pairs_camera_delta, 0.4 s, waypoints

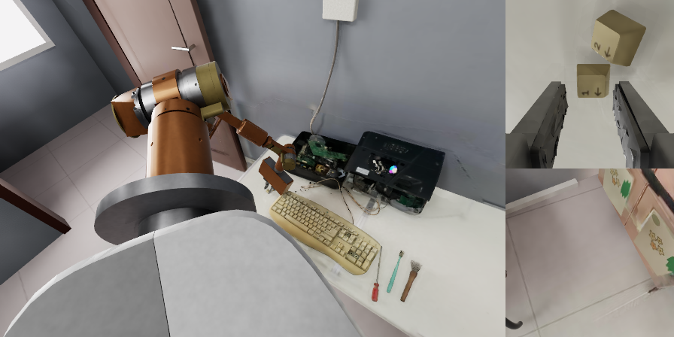R 851 579 339, 74 20 64, 41 62 -67, 84. L 74 98 1139, -23 61 76, 63 69 -36, 21. Base. Head 65 56. Camera 952, -18 -64 -74

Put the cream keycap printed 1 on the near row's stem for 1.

R: position x=+0 y=+0 z=+0 rotation rx=-0.1 ry=+0.0 rz=-0.2 | L: position x=-1 y=+4 z=+5 rotation rx=+0.1 ry=+0.4 rz=-0.4 grip=+1 | base forward=+0 left=+0 turn_left=+0.0 | head pan=-0.1 tilt=+0.0
